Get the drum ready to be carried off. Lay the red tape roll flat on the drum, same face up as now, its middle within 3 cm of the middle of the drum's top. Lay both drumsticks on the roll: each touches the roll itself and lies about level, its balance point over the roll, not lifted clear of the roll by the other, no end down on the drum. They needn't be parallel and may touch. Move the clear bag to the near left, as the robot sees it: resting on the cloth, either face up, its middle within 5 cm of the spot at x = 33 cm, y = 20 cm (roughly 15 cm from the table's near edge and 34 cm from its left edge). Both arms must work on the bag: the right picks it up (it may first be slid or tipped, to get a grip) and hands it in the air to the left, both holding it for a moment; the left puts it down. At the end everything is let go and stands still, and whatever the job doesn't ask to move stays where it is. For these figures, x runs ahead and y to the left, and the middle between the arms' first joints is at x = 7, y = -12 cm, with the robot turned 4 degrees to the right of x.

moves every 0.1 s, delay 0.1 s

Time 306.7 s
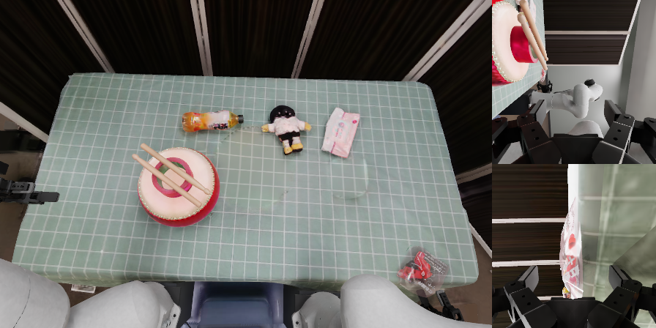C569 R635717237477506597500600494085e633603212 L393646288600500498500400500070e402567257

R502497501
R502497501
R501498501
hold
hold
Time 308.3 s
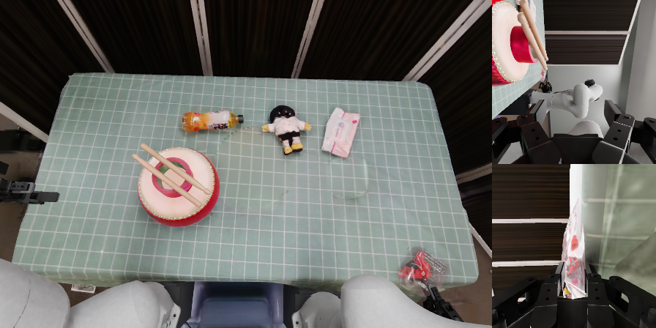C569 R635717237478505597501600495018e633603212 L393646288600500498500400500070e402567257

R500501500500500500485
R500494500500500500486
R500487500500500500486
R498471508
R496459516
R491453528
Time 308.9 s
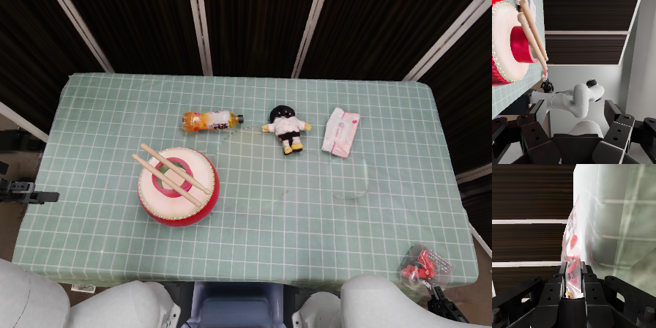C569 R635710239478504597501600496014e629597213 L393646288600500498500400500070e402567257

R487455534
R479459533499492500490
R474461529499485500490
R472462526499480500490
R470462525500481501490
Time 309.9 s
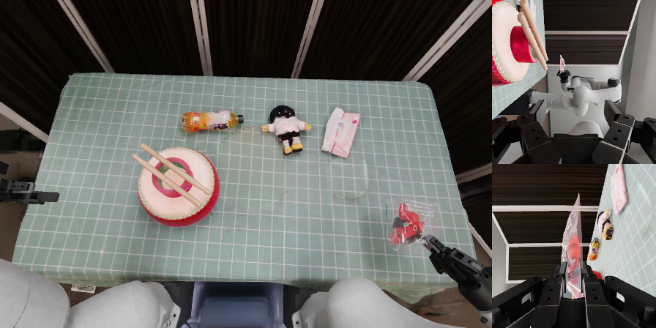C569 R608666269430504572503600497014e595562224 L393646288600500498500400500070e402567257

R464470519500481501490
R467477515500483501490
R470481512500486500490
R471484509500488500490
R469485509500489500490
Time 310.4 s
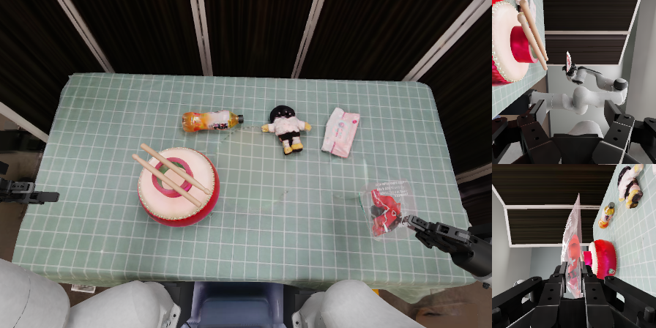C569 R593655277413504550503600498014e583558224 L393646288600500498500400500070e402567257

R468486509500491500490
R468487508500493500490
R467489507500494501490
R466491507500494500490
R465494507500494500490
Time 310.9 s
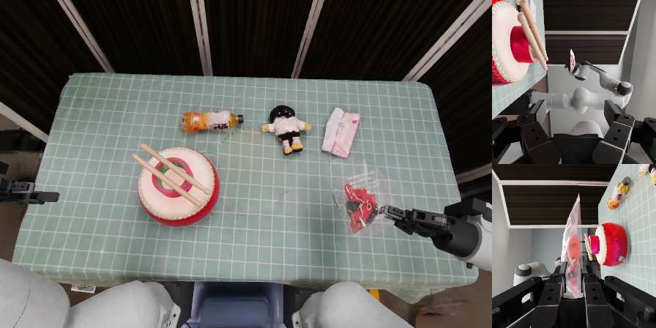C569 R577649281407503536503600499014e574555222 L393646288600500498500400500070e402567257

R465494506499494500490
R465495504499494500490
R464497504500494500490
R464498504500494500490
R464499503500494500490
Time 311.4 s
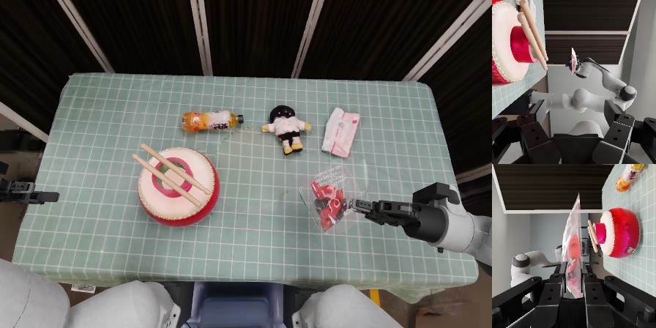C569 R558647283403503525503600500014e565553218 L393646288600500498500400500070e402567257

R465499503500494499490
R465499503500495500490
R464499503500495500490
R464499503500494500490
R464498502499494500490
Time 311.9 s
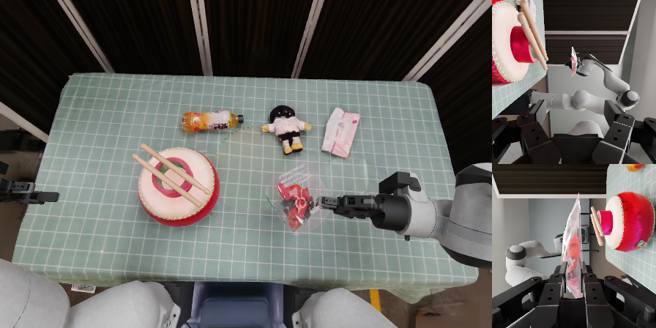C569 R540647284401503514503600500014e559553216 L393646288600500498500400500070e402567257

R465498503499494500490
R464499502500494500490
R464499502500494500490
R464499502500496500490
R465499502
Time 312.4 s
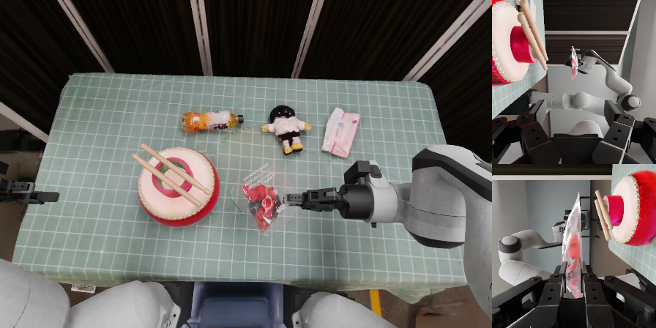C569 R522646286400503502503600500014e555553214 L393646288600500498500400500070e402567257

R464499501
R464500500
R464500500
R464500501
R464499501
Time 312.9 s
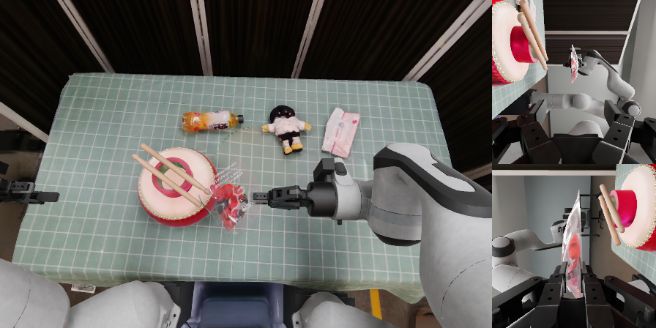C569 R504646286400503501503600500014e551554209 L393646288600500498500400500070e402567257

R464499500
R465500500
R465500500
R465500500
R464499501
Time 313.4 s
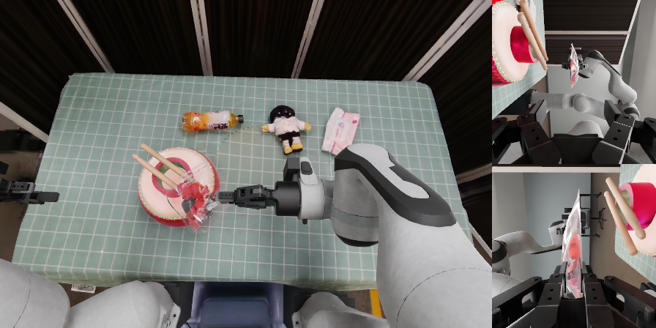C569 R486646286400503502503600500014e549554206 L393646288600500498500400500070e402567257

R464499501
R464500502
R465501501
R465500501
R464500501
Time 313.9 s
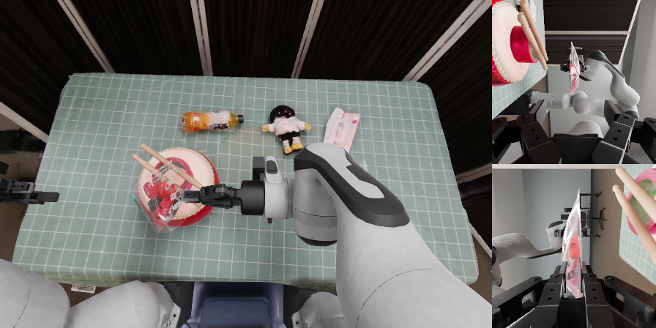C569 R467646287400503501503600500014e548554208 L393646288600500498500400500070e402567257

R464500501
R464501502
R465501502
R465500501
R464500500
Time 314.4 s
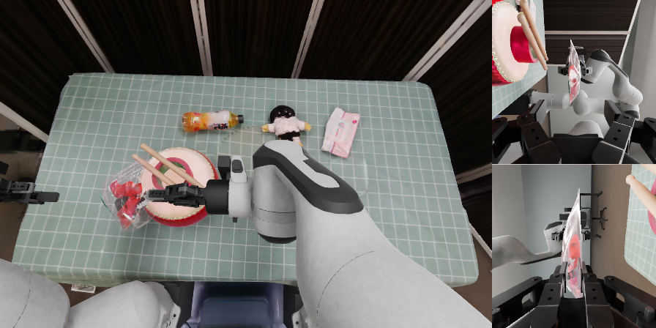C569 R449646287400503501503600500014e546554215 L393646288600500498500400500070e402567257

R465500501
R465500502
R465501502
R465501501
R478501501
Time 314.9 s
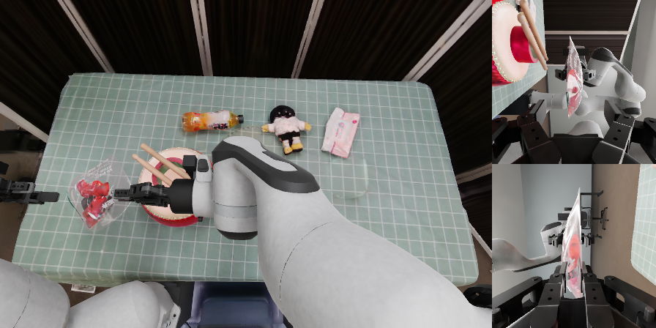C569 R431646287400503501503600500014e544555225 L393646288600500498500400500070e402567257

R482500501
R483500501
R477500499
R485500500
R491500501
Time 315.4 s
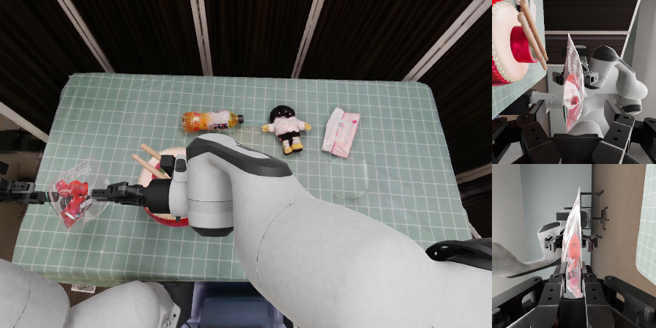C569 R421646287400503502503600500014e542556232 L393646288600500498500400500070e402567257

R491500500
R488500500
R490501500
R493501500
R493500500
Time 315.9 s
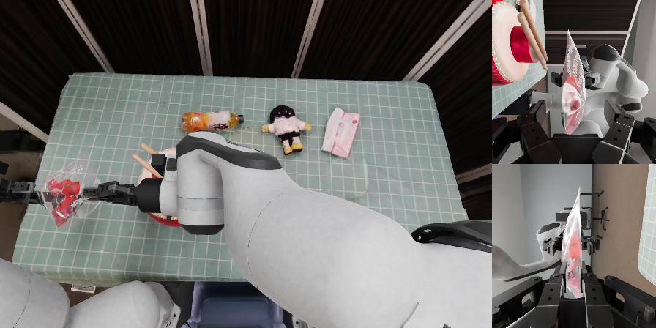C569 R416646288400503502503600500014e541557236 L393646288600500498500400500070e402567257

R491500500
R493500500
R496501499
hold
hold
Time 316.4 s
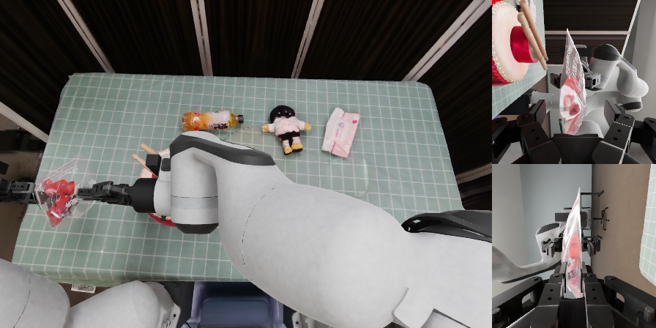C569 R414646288400503502503600500014e540558238 L393646288600500498500400500070e402567257

hold
L500500500500500500460
L500500500500500500460
L500500500500500500460
L500500500500500500460
L500500500500500500460
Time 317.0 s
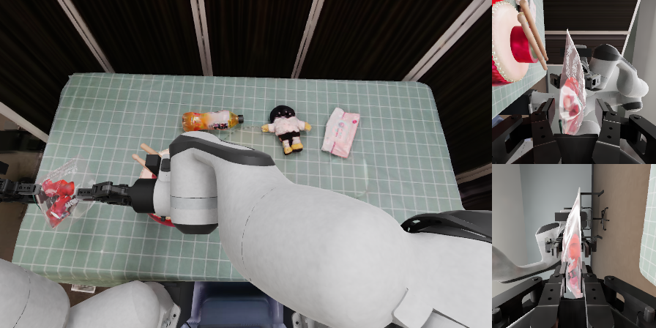C569 R414646287400503502503600500014e540558238 L393646288600500498500400500045e402567257

L500500500500500500460
L500500500500500500469
L501499500500500500477
L501499500500500500479
L501499500500500500480
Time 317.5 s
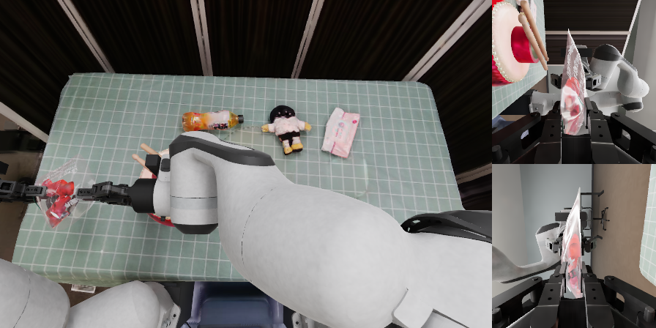C569 R414646287400503502503600500014e540558237 L393646288600500498500400500020e402567257

L501499500500500500480
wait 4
R500500500500500499540
R500500500500500499540
R500500500500500500540 L500499499
R499498500500499501540
R512499500500500500536 L491502500
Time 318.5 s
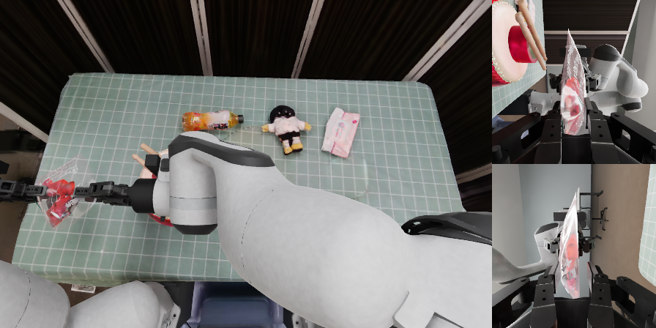C569 R414646287400504502504600500039e540558236 L394645288600500498500400500020e402567257

R523500500500500500527 L485502500
R534497499500500501517 L486509498500500503490
R536497498500499501508 L492515496500500505490
R536498498 L503525494500500509490
R535498498 L509531493500499512490
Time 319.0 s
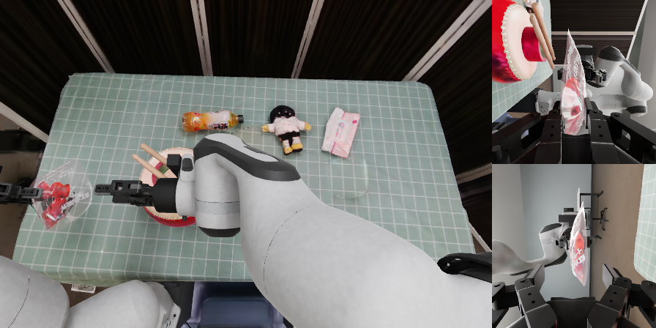C569 R427646288400504502504600500070e543555228 L390650287600506498506400500020e401568258

R535497497 L513534492500499513490
R536497498 L513532491501499512490
R536498498 L512533491500499512490
R536498498 L512533492500499512490
R535498498 L512532492500499513490
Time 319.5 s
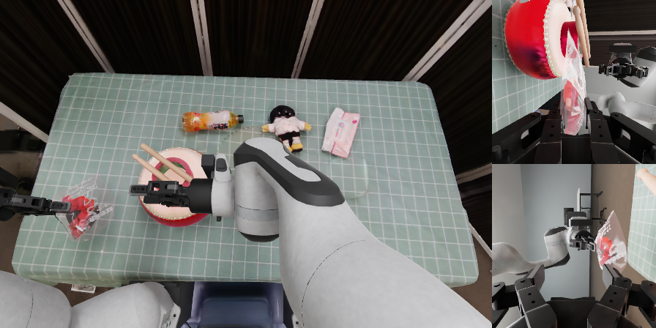C569 R444645287400504502504600500070e546554217 L396667283596527500527404501020e406563253

R536497498 L511532492500500513490
R535498498 L511533493500500512490
R535498498 L510534494500499512490
R535498498 L508535495501499509490
R536498498 L508533497501499506490
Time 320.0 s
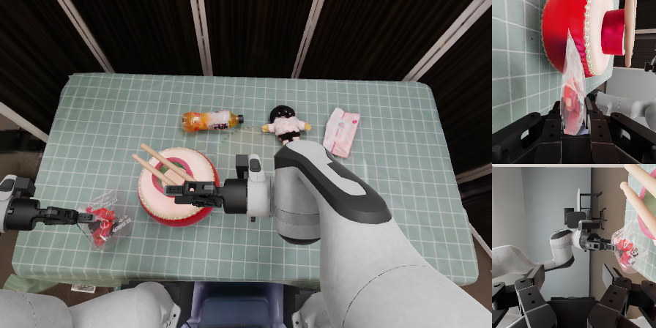C569 R462645287400503502503600500070e549554209 L401684280588547501547412501020e411560248

R522498498 L504520499
R517498498 L502519501
R516499498 L502518501
R522498499 L502523499
R514499498 L502516500
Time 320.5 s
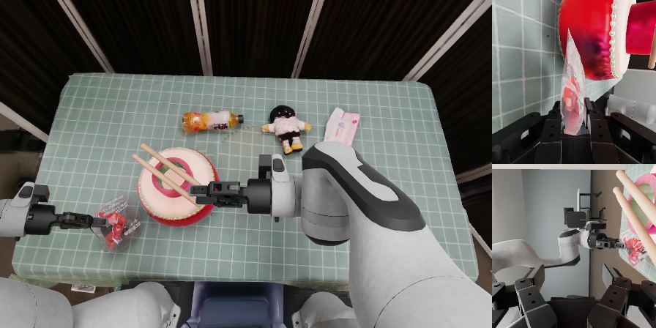C569 R474644287400503501503600500070e550554205 L404695279587550501550413502020e410562253

R504499498 L499510502
L498509501
L500512500
L501511501
L500508502
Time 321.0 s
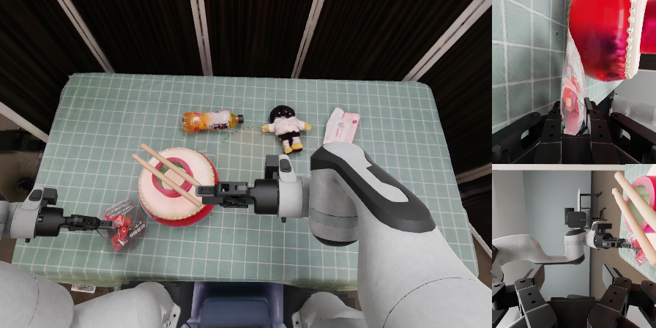C569 R476644287400503501503600500070e550554205 L405701279587550501550413502020e408566259

L499508501
L499509500
L499508500
L499504501
L498502501
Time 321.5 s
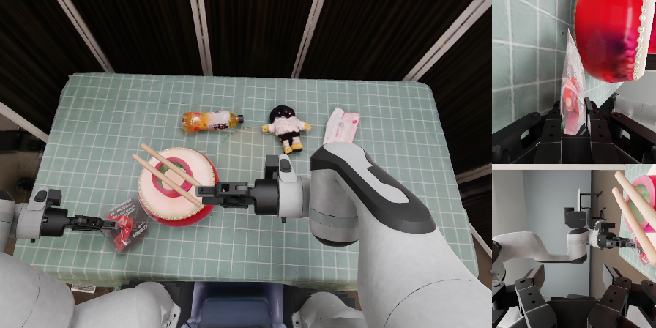C569 R476644287400503501503600500070e550554204 L406704279587550501550413502020e407568262

L498501501
hold
hold
hold
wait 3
L500502500500500500540
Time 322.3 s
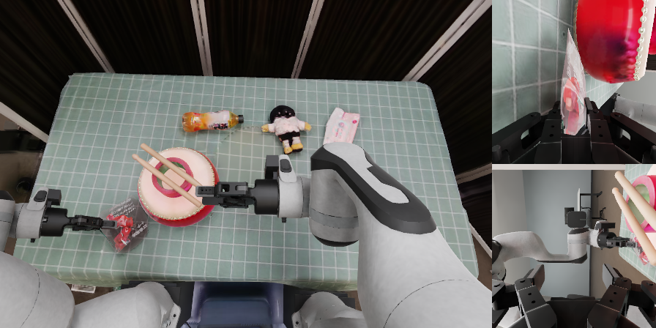C569 R476644287400503501503600500070e550554204 L405704279586550501550414501020e407568262

L500503500500500500540
L500505500500500500540
L500504500500500500540
L500504500500500500540
L499504500500500500539
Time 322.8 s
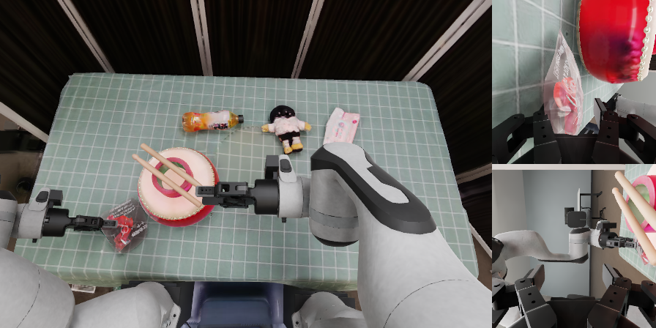C569 R476644287400503501503600500070e550554204 L405706279586550501550414501050e406569263

L499504500500500500531
L500504500500500500522
L500504500500500505514
L500504500500500510506
L501502500500500516500
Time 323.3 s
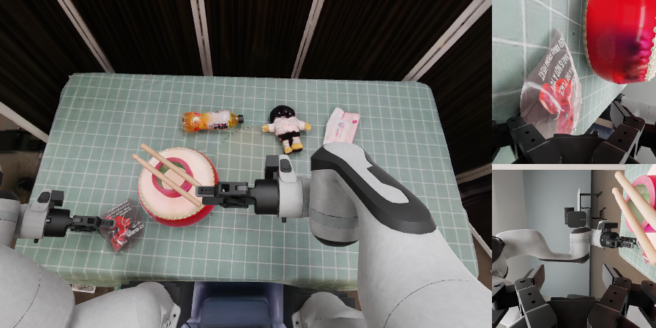C569 R476644287400503501503600500070e550554204 L404709279584554501554416501085e407569263

L502501499500500519500
L496503498499500519500
L493504498499500516500
L481503498499500514500
L475500498499500512500
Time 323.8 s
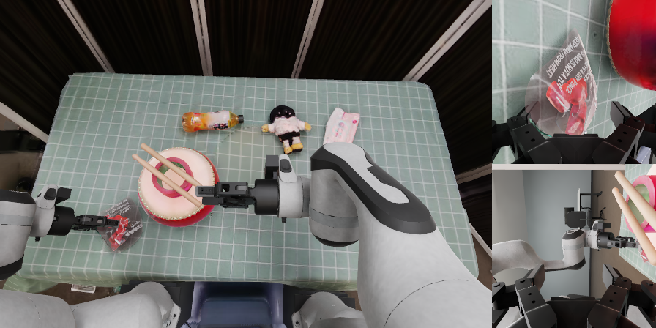C569 R476644287400503501503600500070e550554204 L401711279564577501577436502085e415559248

L475477498500500506500
L480457498
L484447499
L486453497
L495478497
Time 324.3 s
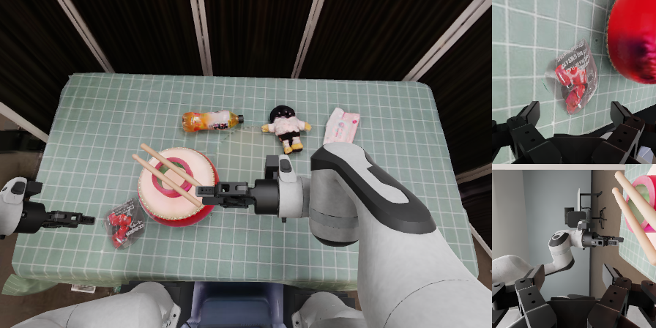C569 R476644287400503501503600500070e550554204 L390695279557582502582443502085e418555230

L500494499
L503504499
L501502501
hold
hold
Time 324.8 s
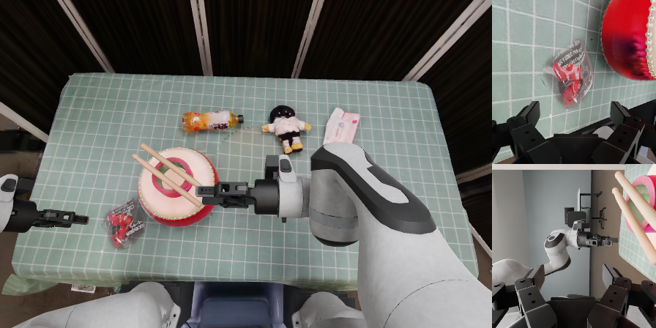C569 R476644287400503501503600500070e550554204 L389691279557582501582443502085e419554225

hold
hold
hold
hold
hold
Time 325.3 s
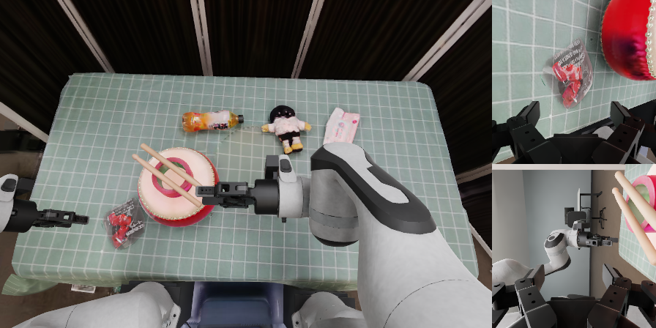C569 R476644287400503501503600500070e550554204 L389691279557582501582443502085e419554225

hold
hold
hold
hold
hold
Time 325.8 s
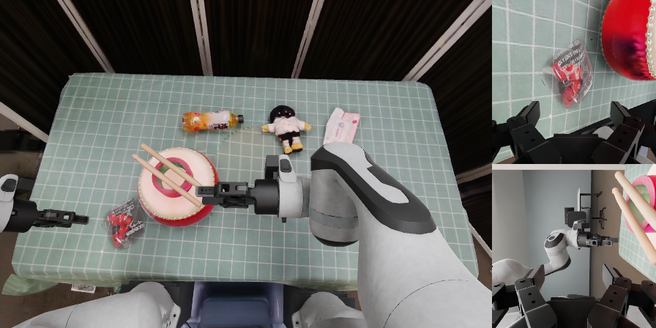C569 R476644287400503501503600500070e550554204 L389691279557582501582443502085e419554225

hold
hold
hold
hold
hold
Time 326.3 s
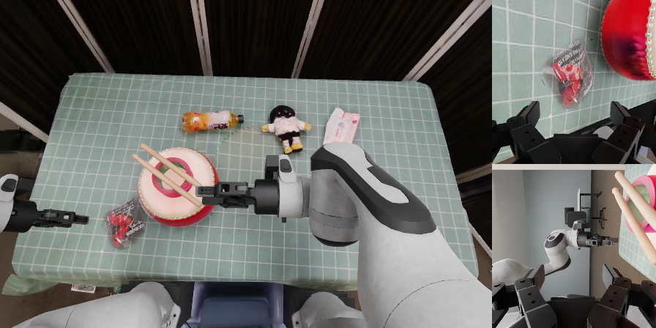C569 R476644287400503501503600500070e550554204 L389691279557582501582443502085e419554225

done
